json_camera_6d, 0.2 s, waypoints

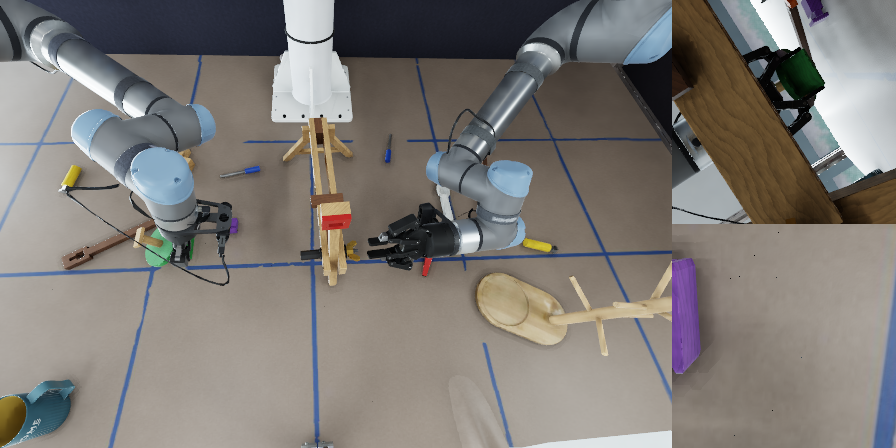R -359 53 676, -34 41 85, 8 91 -41, 65. L 80 51 594, -99 12 -12, 3 83 55, 32. Camera 703, 5 -41 -91
{"right": {"position": [-0.359, 0.053, 0.676], "rotation": [0.938, 0.067, 0.341, 0.084, 0.908, -0.410], "gripper": 0.065}, "left": {"position": [0.080, 0.051, 0.594], "rotation": [-0.162, -0.540, 0.826, 0.032, 0.833, 0.552], "gripper": 0.032}}

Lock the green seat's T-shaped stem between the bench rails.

{"right": {"position": [-0.358, 0.052, 0.672], "rotation": [0.939, 0.066, 0.338, 0.085, 0.907, -0.412], "gripper": 0.025}, "left": {"position": [0.080, 0.051, 0.594], "rotation": [-0.162, -0.540, 0.826, 0.032, 0.833, 0.552], "gripper": 0.031}}
